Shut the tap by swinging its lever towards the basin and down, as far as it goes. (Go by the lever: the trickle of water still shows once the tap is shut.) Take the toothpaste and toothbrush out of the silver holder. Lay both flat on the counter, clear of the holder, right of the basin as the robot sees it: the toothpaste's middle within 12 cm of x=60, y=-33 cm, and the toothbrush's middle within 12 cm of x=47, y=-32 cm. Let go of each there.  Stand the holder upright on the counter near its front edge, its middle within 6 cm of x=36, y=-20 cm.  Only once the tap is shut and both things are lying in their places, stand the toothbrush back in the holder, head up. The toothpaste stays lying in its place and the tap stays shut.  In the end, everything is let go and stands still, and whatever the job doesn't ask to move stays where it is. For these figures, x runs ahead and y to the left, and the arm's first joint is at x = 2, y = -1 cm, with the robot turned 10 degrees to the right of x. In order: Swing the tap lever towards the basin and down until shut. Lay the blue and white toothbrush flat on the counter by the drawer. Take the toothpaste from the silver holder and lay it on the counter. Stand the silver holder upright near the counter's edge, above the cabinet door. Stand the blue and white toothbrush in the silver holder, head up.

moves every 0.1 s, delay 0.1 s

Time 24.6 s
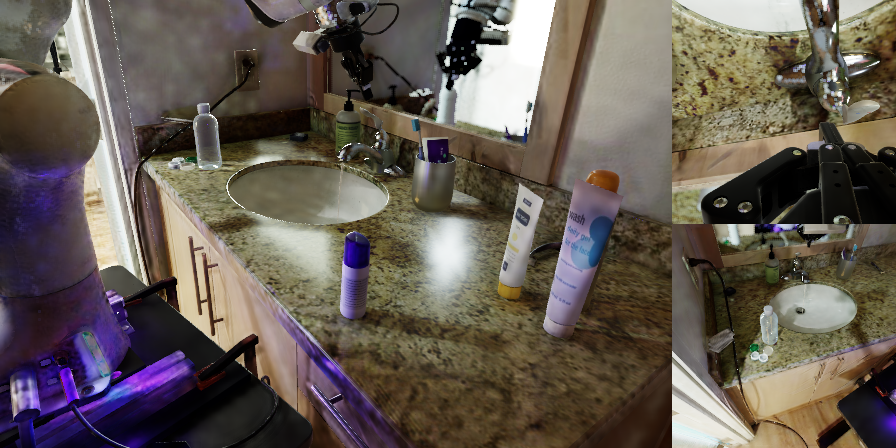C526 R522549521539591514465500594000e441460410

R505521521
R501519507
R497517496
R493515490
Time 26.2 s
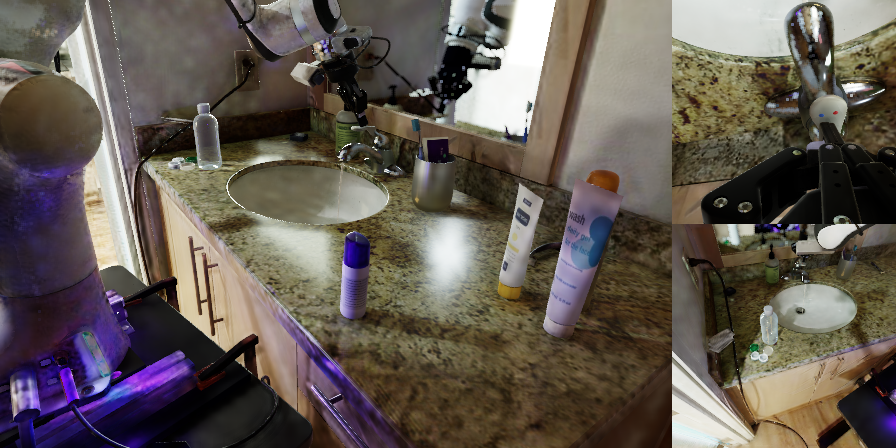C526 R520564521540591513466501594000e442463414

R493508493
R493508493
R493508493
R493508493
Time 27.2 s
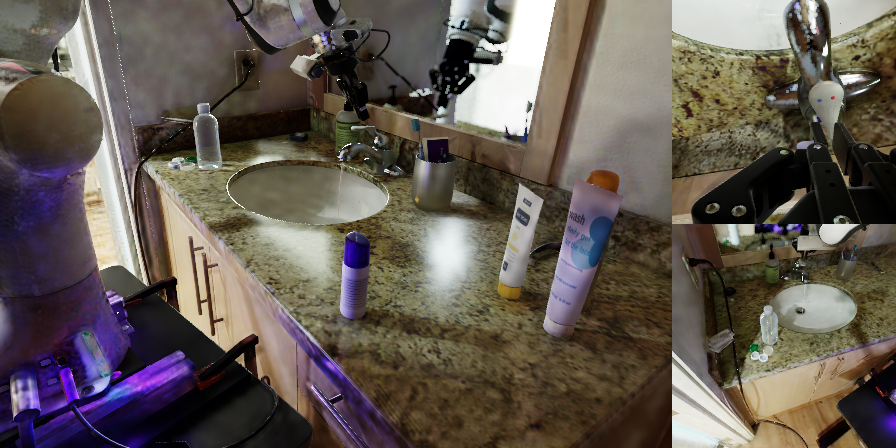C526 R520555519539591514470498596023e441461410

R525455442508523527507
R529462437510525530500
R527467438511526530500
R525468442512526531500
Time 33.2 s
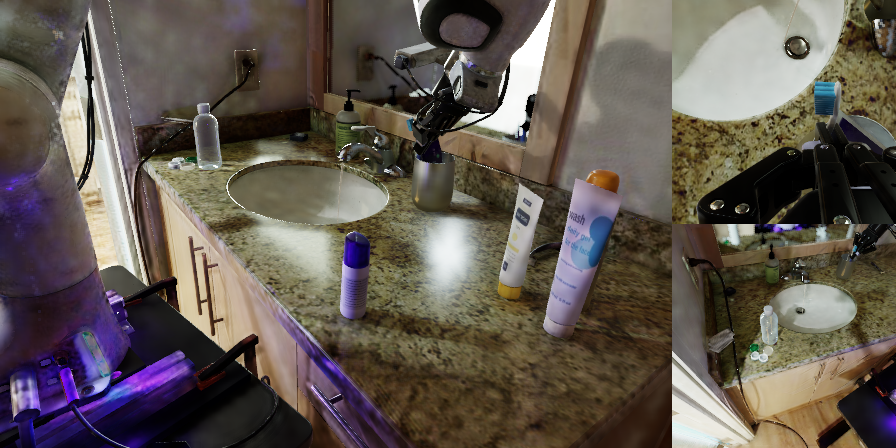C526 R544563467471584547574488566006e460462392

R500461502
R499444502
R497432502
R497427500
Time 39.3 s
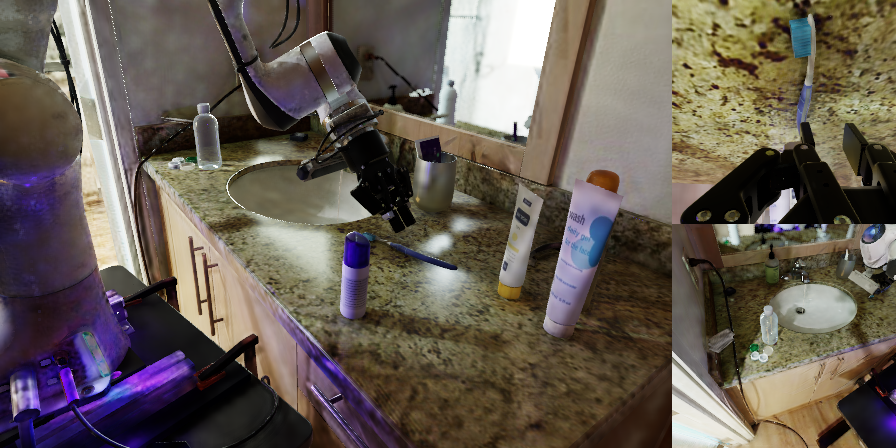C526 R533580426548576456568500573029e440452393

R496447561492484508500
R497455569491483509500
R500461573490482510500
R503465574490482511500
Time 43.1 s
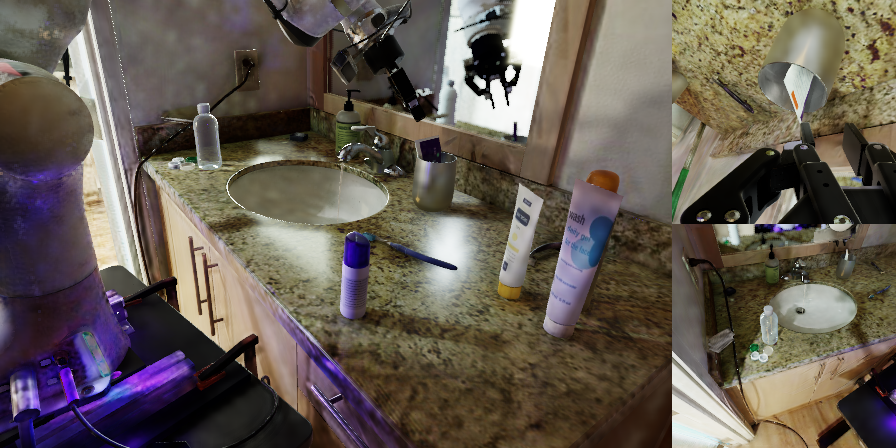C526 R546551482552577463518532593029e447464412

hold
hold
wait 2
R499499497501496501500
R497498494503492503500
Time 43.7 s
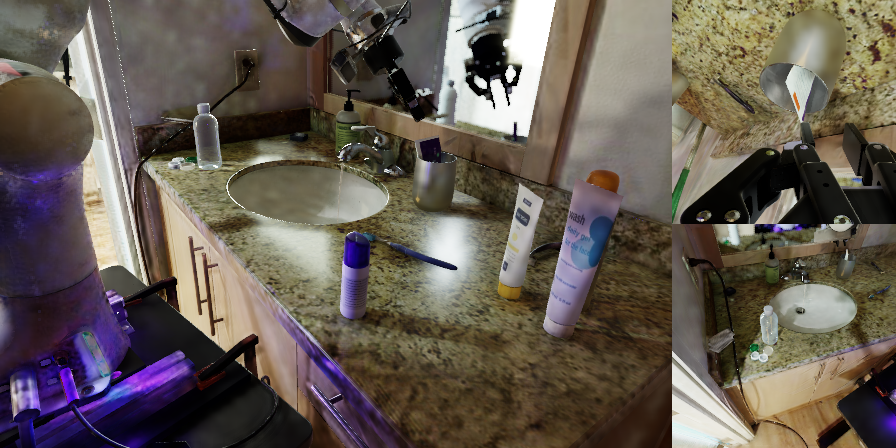C526 R546551481552577463518533593029e447463410

R495496487507484507500
R493494479511477511500
R495497473512475513500
R495500469511475512500
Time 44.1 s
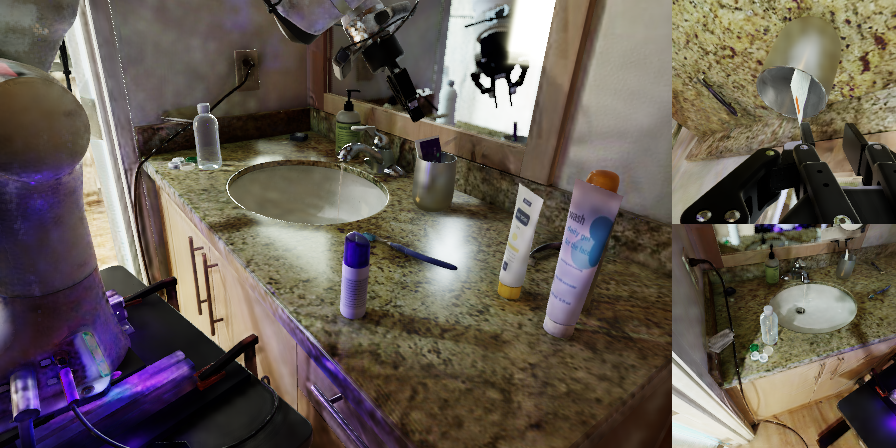C526 R545551478550584478499526596029e444458403

R500512477508482508500
R505524486505489504500
R509531496503494502500
R512534502502496501500
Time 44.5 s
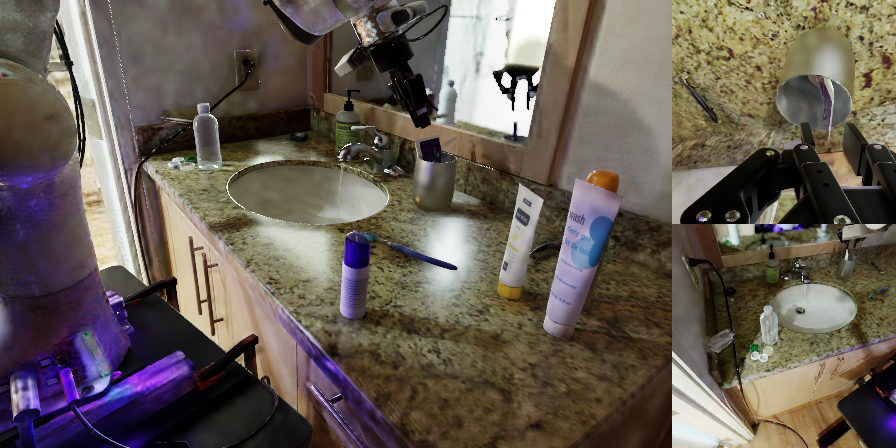C526 R545554471546588489485520597029e442454395

R516529505501497500500
R519524505501497499500
R518516505501497498500
R517509505501497498500
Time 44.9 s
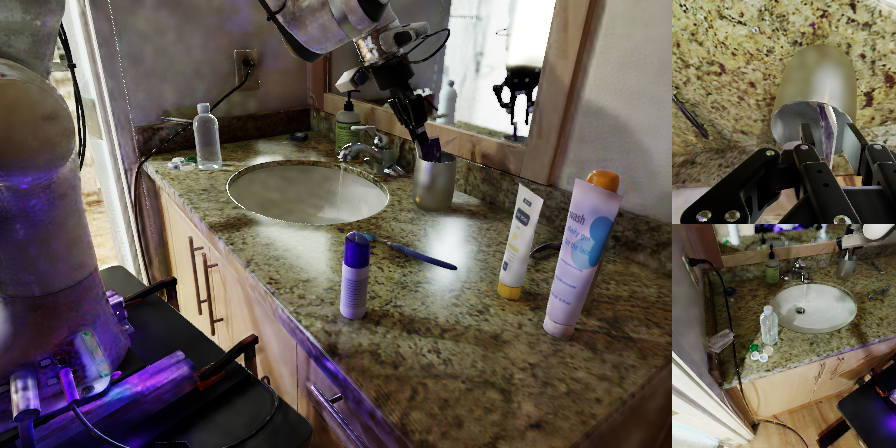C526 R546562470544589490484519597029e445455396

R515504505501498497500
R515501506501498497500
R514501506501498497471
R514501506501498497471
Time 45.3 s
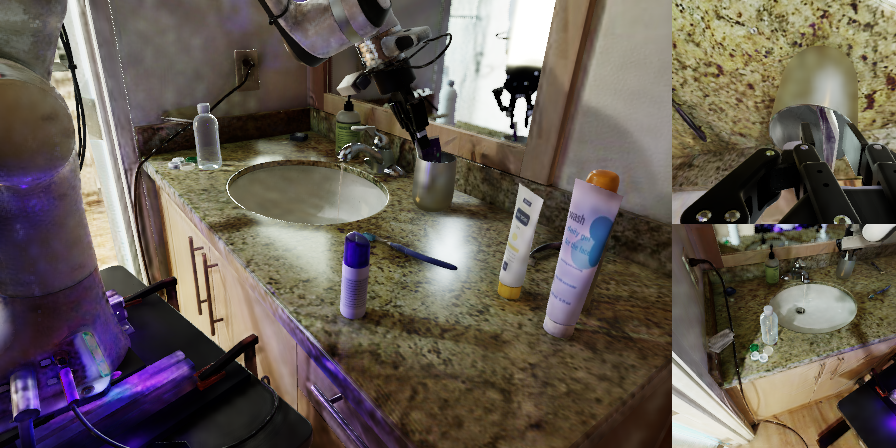C526 R547562470545589490483519597025e446456397

R513502505501498498475
R510503504500499499485
R506502503
R503502502
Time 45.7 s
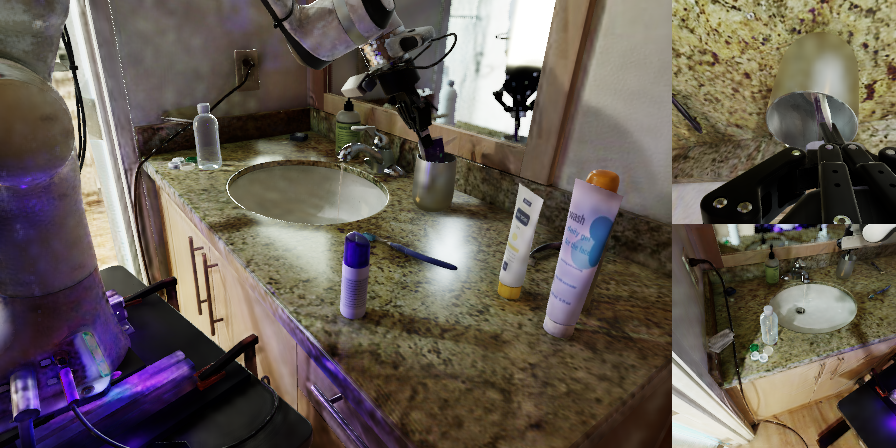C526 R550562471547588491482519597001e447456397

R500494501
R498486500
R496468500
R494451499
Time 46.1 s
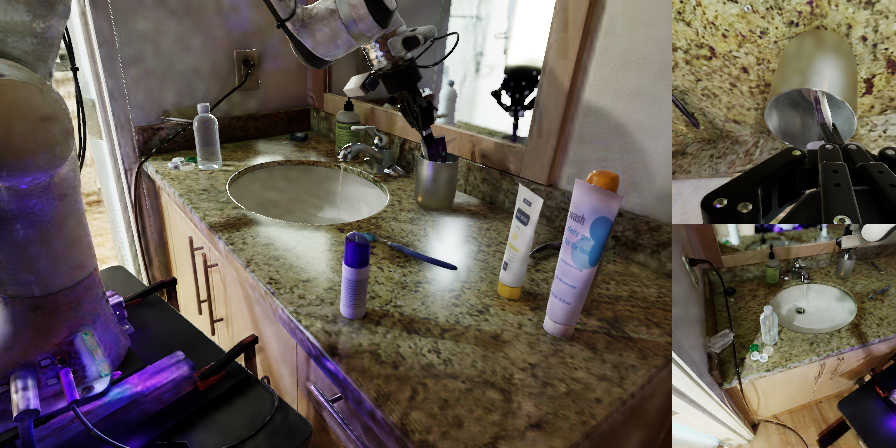C526 R552561473548588492482519597001e446456397

R491436497
R486428496
R483432496
R482441495499501503500
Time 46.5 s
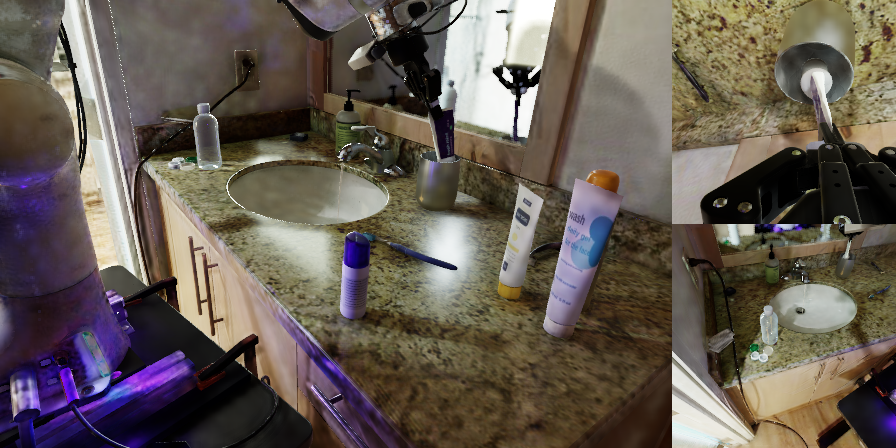C526 R553543473549587492482519597001e443454395

R482457495499501503500
R482470496499501504500
R483483496499500504500
R484490497499500504500
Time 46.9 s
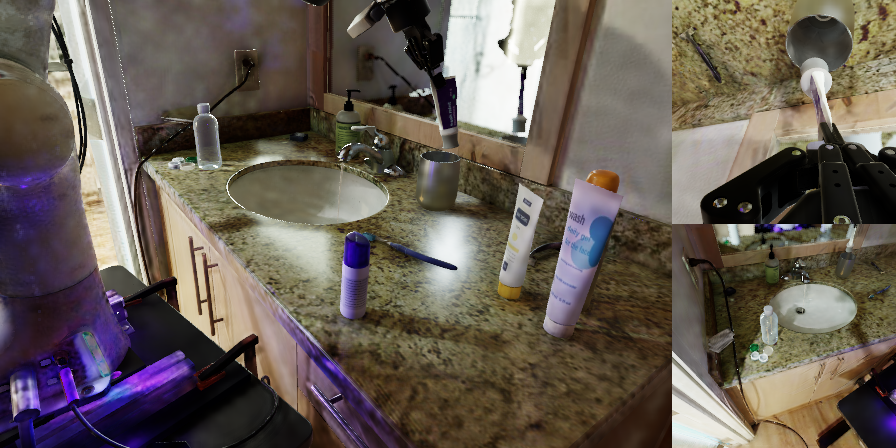C526 R552533473549587492483519597001e440452393

R484494497499500504500
R484495496499500504500
R484495496499501504500
R484495496499501504500
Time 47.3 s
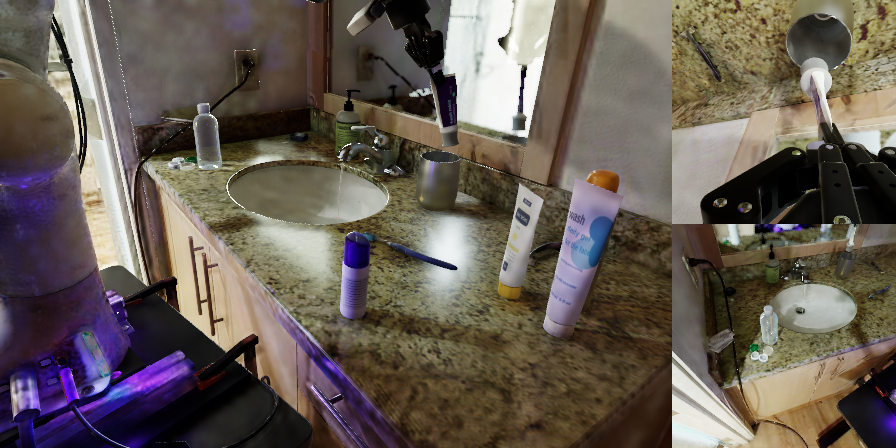C526 R552533473549587492482519597001e440452392

R487494497499500503500
R491494498
R495497498
R498500498
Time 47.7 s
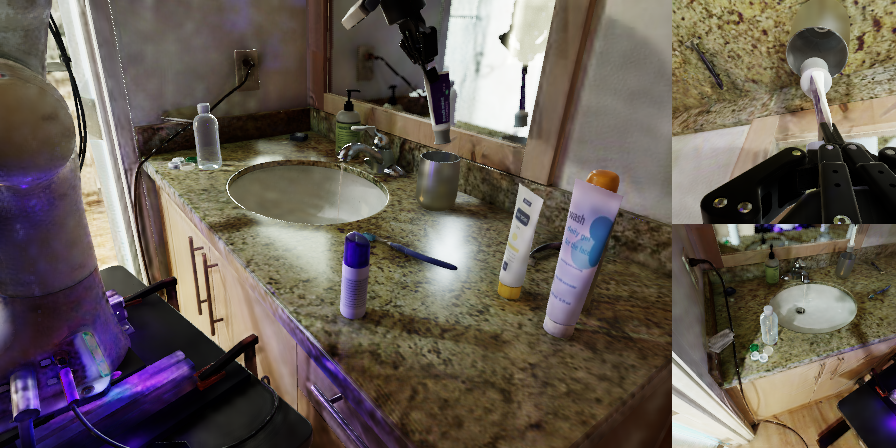C526 R549530473547588491482519596001e439451392

R499503498
R500503499
R500503499
hold
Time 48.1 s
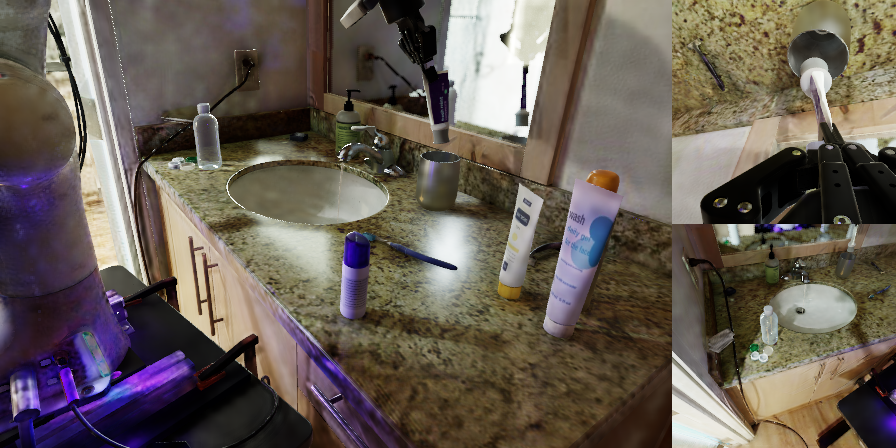C526 R548531472546588491482519596001e438451392

hold
hold
hold
hold
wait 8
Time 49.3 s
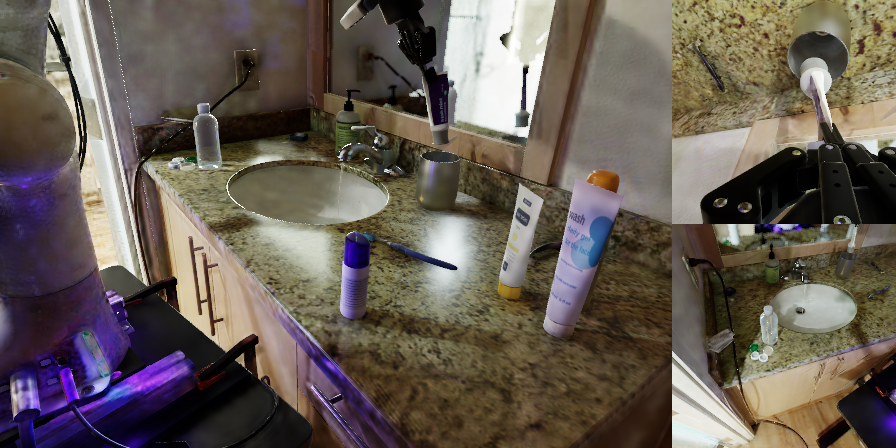C526 R548531473546588491482519596001e438451392

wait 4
R501498490495499498500
R502496480490497496500
R504503463479493493500
R504510450469490490500
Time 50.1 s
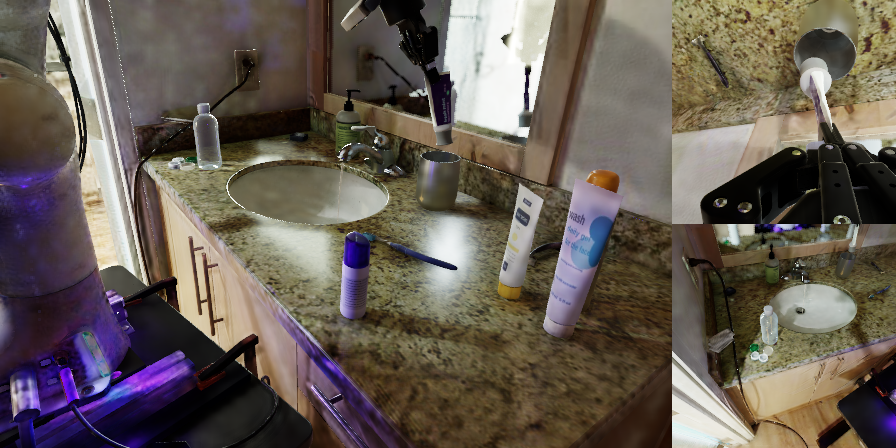C526 R550531469550586487480526594001e438451391

R503532450461487488500
R501550456457486488500
R501563463456486487500
R503570468456486486500
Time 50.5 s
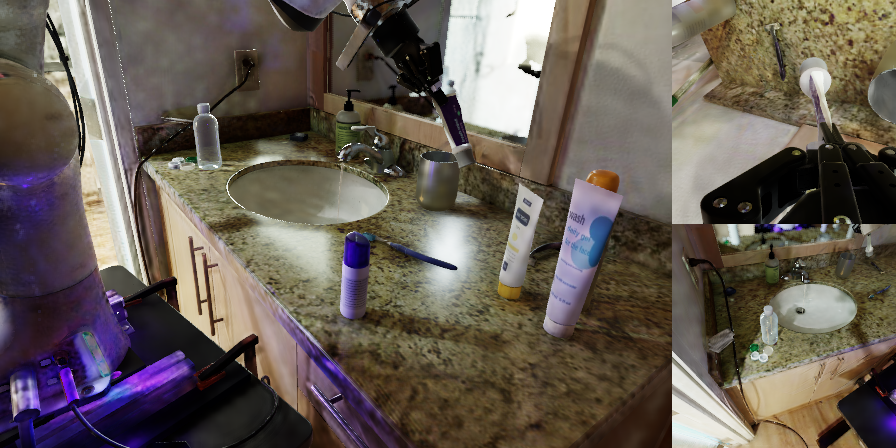C526 R550543453563569464472563572001e439452394

R506568473458487485500
R508564476460487485500
R509552484469490487500
R509543491477493489500
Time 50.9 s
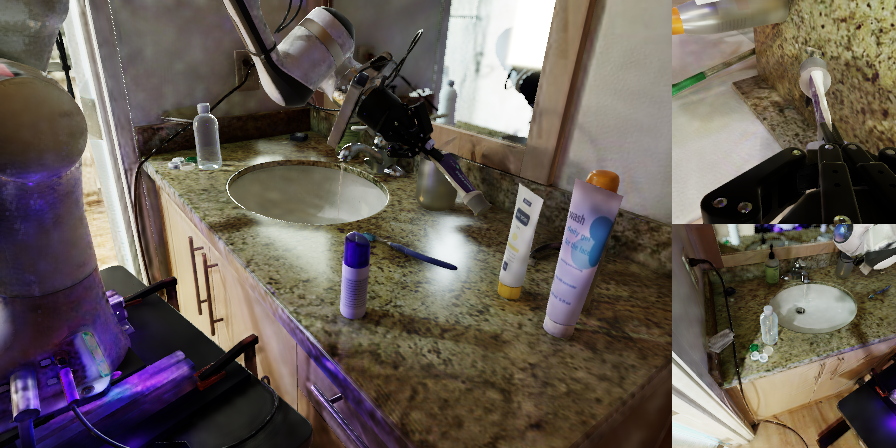C526 R550566443575544451472589536001e445458403

R509535498486496491500
R509531503492498493500
R509524506496499494500
R510519508497500494500
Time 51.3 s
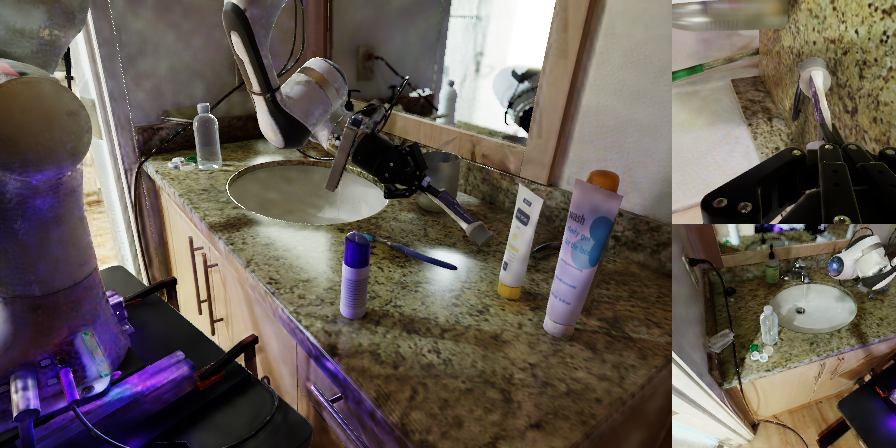C526 R550579441578536449473593526001e449465411

R511509509498500494500
R510504509499500494500
R508502509499499495500
R508502509499499496500
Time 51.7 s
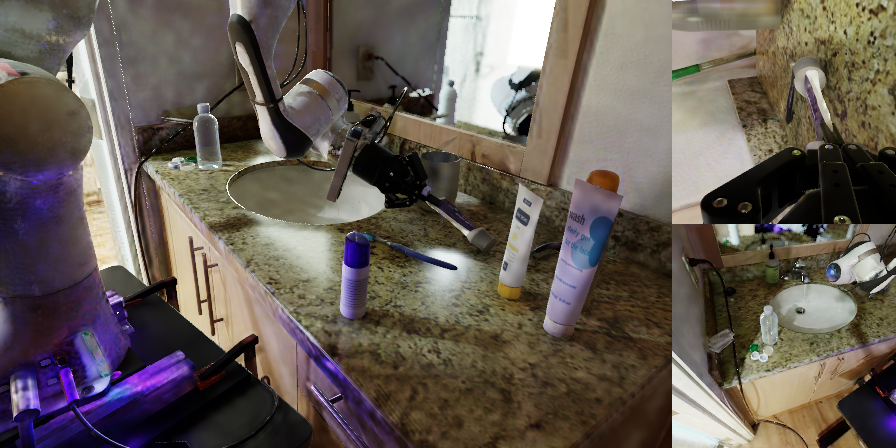C526 R550581441579535449475594525001e451467413

R507501509499499496516
R507501509499500496516
R506501508499500496513
R505500505499500497500
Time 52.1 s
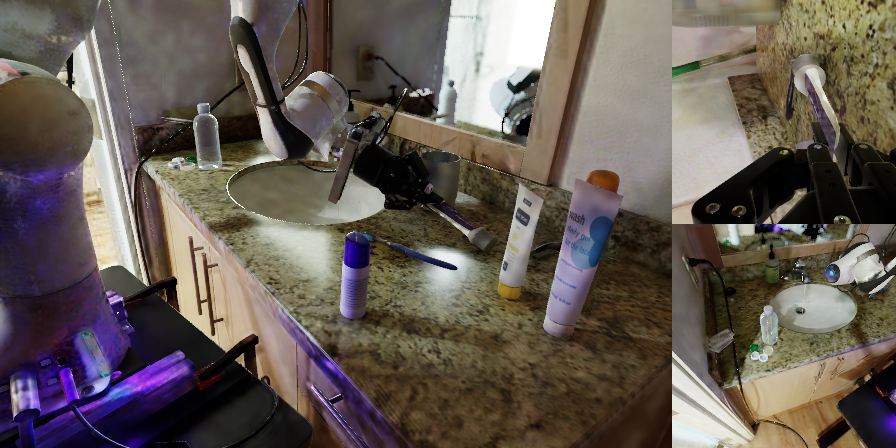C526 R551582442580533449477594525017e451468414

R503498503
R501497500
R500496499
R499497498
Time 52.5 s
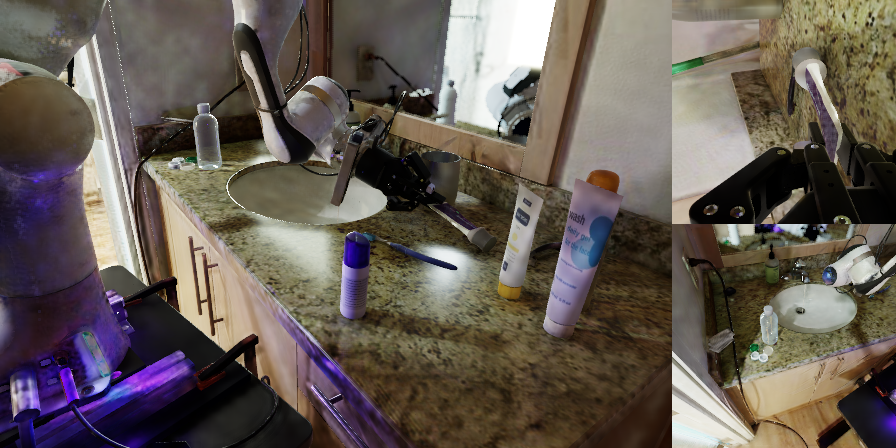C526 R553582443580531449478595524017e452470416

R499498498
R499498498
R498498499
R498498499
R498498499
R498498499
R498498499
R498498499
R498499498
R498500499
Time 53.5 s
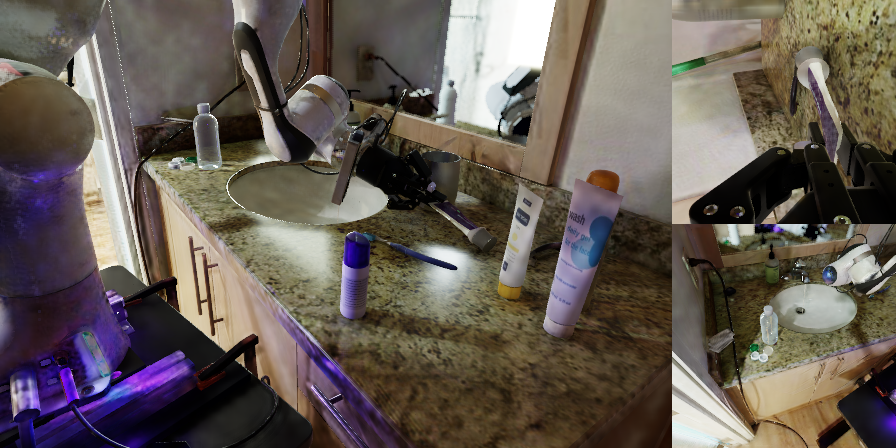C526 R553581443580531449479595524017e452470415

hold
hold
R492499506
R484497513
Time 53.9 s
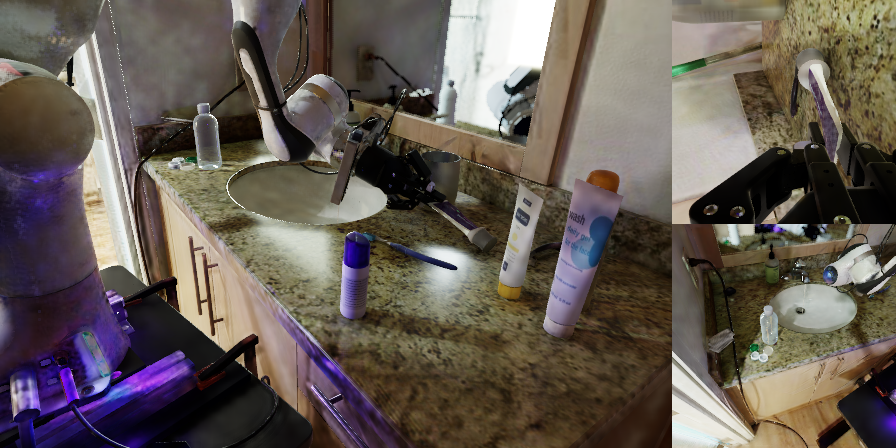C526 R552581443580531449479595524017e451469415

R474487520
R466477524
R475457510504504505512
R488441494509506510512
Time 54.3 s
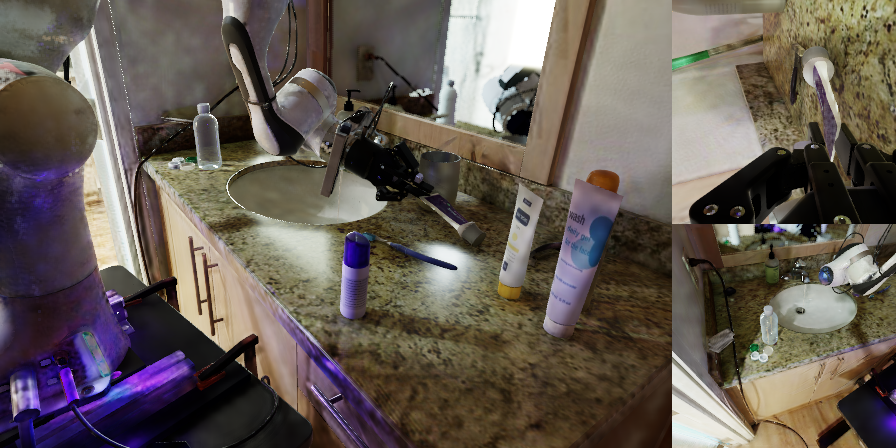C526 R545576450581531451478594525020e447466413

R509434470517510519508
R523435454524512526500
R530449461530513531500
R530461475533512532500
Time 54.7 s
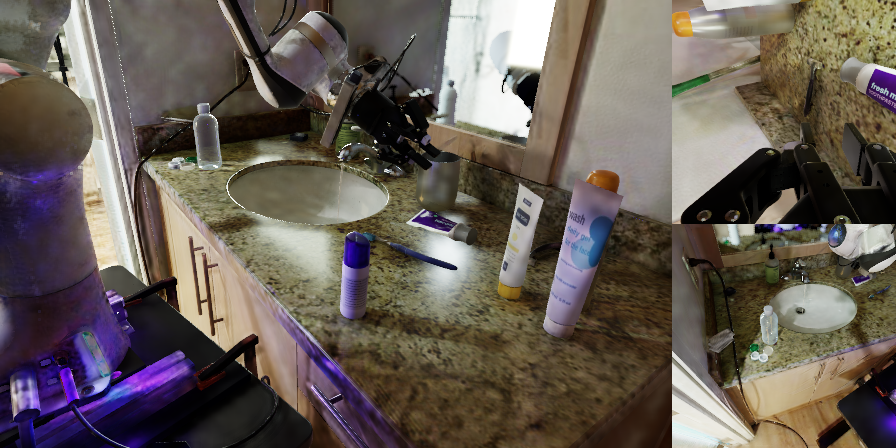C526 R549557441565556449465582545028e442456400

R525481504533512532500
R522496530533512531500
R522510552532512530500
R525519564531512529500
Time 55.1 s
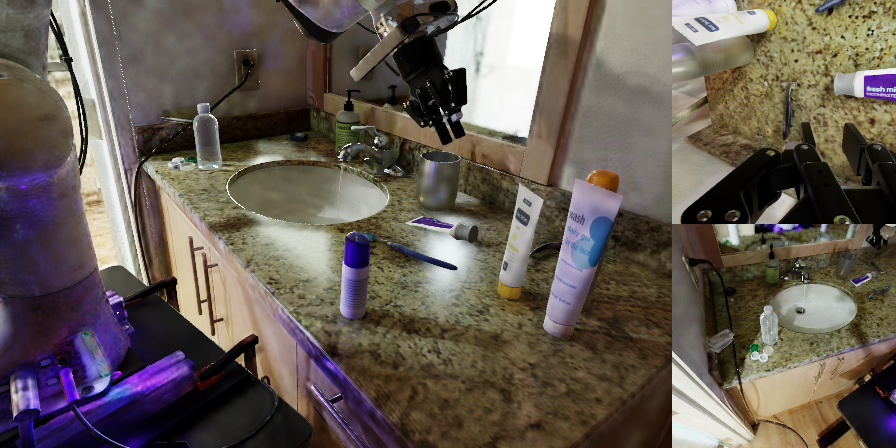C526 R553549440535588467452547574028e443453391

R527523563527511527500
R526524557523510524500
R523520545517507519500
R520515536513505515500
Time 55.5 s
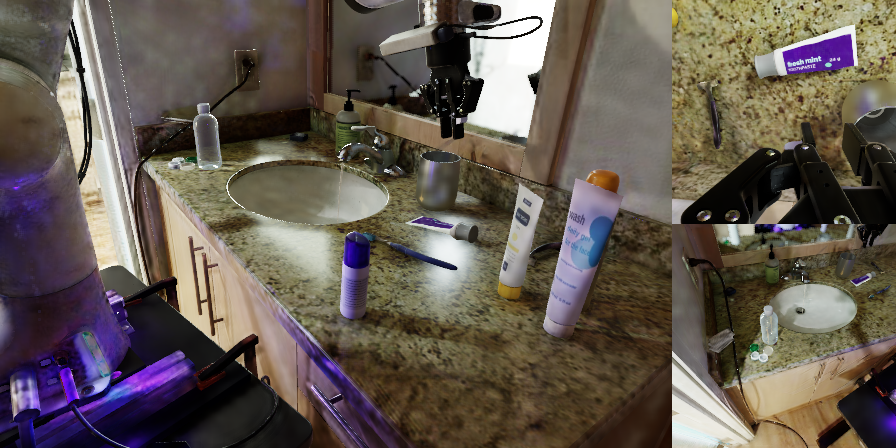C526 R557554455511599489454515587028e453459395

R515509525508503510500
R512505518505502506500
R509503512503501504500
R507503510503501504500
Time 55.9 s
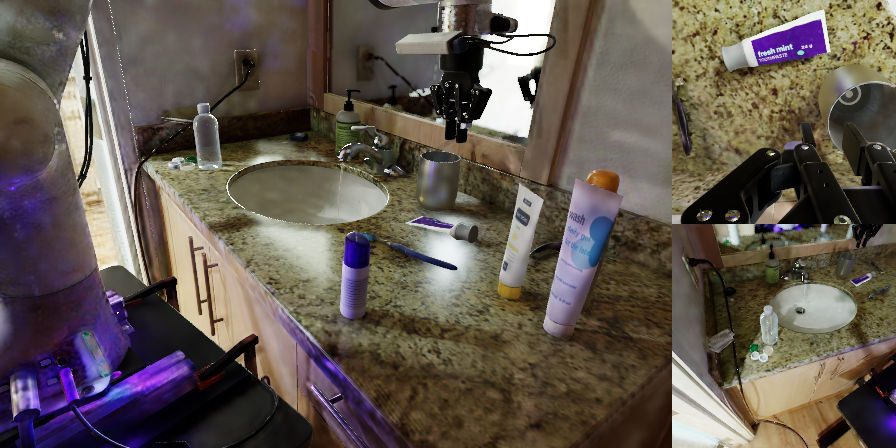C526 R559555459505600494455508589028e459463397

R506503508503501504500
R506504507502501503500
R508504506
R507502505
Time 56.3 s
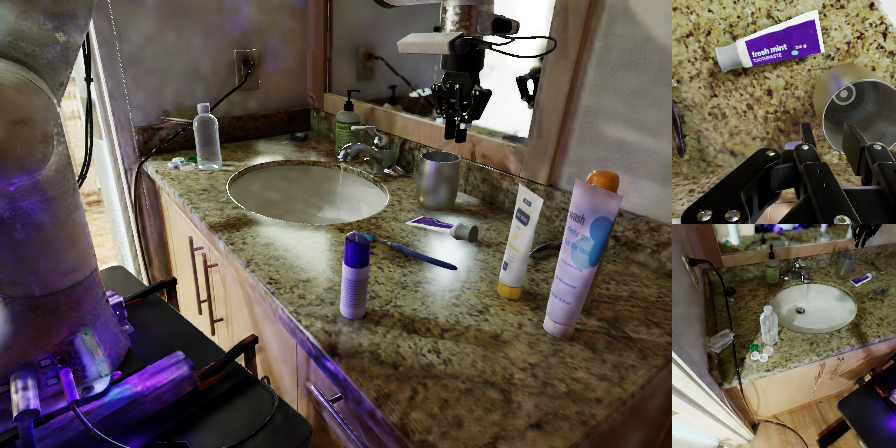C526 R559556460502600495455506589028e460464398

R504500504
R502498502
R500497500
R499497499
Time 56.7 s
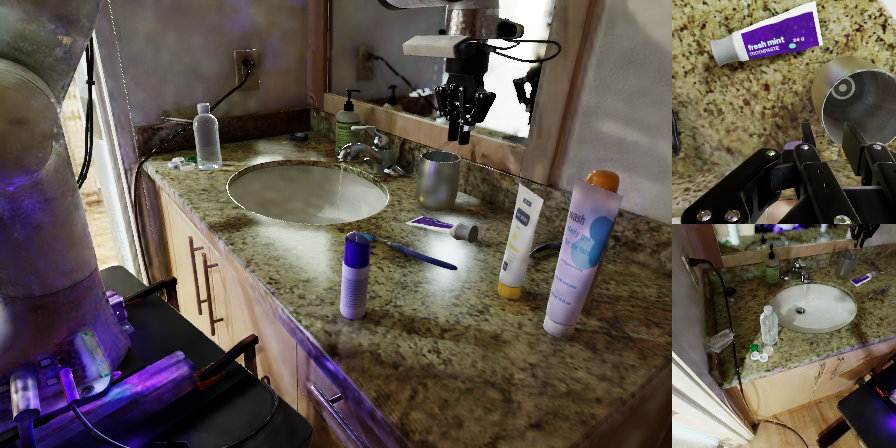C526 R561557461502600496455505589028e462466398

R498498499
R498499499
R498500498
R498500498
R498500498
R498500498
R498500498
R498500498
R498500498
R498499498
R498499499
